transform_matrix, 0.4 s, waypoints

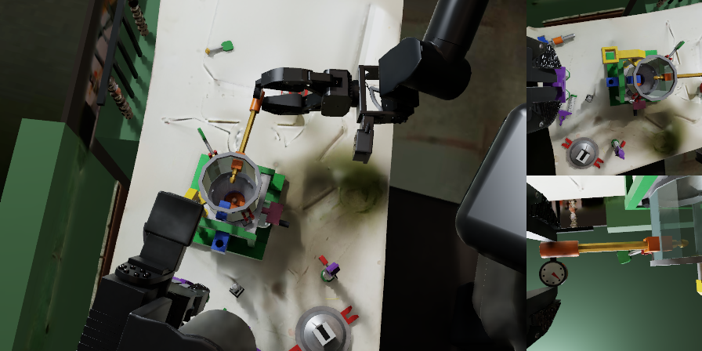R 422 -226 188, 97 24 -2, 4 -5 100, 52. L 429 152 353, -2 -25 -97, -100 10 0, 5. Camera 304 198 1105, 8 -29 -96, -97 -26 0
right matrix: -0.236 0.037 0.971 0.422 0.970 -0.055 0.237 -0.226 0.062 0.998 -0.023 0.188; gripper: 0.052
left matrix: -0.093 -0.995 -0.024 0.429 -0.963 0.096 -0.253 0.152 0.255 -0.001 -0.967 0.353; gripper: 0.005

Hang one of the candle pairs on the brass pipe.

right matrix: -0.236 0.037 0.971 0.422 0.970 -0.055 0.238 -0.226 0.062 0.998 -0.023 0.188; gripper: 0.038
left matrix: -0.039 -0.999 -0.012 0.391 -0.968 0.041 -0.247 0.013 0.247 0.002 -0.969 0.344; gripper: 0.000
